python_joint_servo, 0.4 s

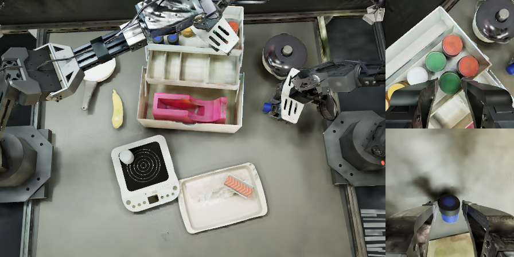R joints -38 -7 59 21 28 144, 128 -240 20, -3 27 -96, -94 31 12, 33. L joints 22 37 -41 8 73 -19, 264 -77 177, 25 -29 -92, -73 -68 1, 32. Camera -185 -2 943, 27 -1 -96, -4 -100 0
right.servo_j([-0.663, -0.116, 1.030, 0.364, 0.484, 2.516])
right.gripper.move(0.033)
left.servo_j([0.379, 0.645, -0.710, 0.148, 1.267, -0.340])
left.gripper.move(0.032)

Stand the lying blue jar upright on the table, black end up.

right.servo_j([-0.663, -0.115, 1.030, 0.366, 0.483, 2.515])
right.gripper.move(0.020)
left.servo_j([0.382, 0.667, -0.730, 0.144, 1.280, -0.336])
left.gripper.move(0.045)
